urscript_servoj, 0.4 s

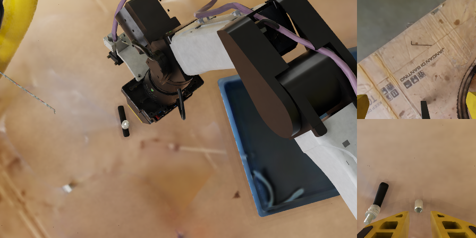R joints 34 177 105 -18 0 -5, 343 -232 31, -1 0 -100, 62 -78 0, 20. L joints 13 78 99 -84 6 10, 275 503 658, 45 -1 -89, 1 -100 2, 94. Camera -9 2 1289, 25 -21 -95, -2 -98 21
servoj([0.5864, 3.0880, 1.8262, -0.3184, -0.0014, -0.0836]) # right
rq_move(200) # right
servoj([0.2186, 1.3566, 1.7221, -1.4730, 0.1082, 0.1795]) # left
rq_move(0) # left

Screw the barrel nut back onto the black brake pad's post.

servoj([0.5875, 3.1334, 1.8689, -0.3158, -0.0027, -0.0818]) # right
rq_move(202) # right
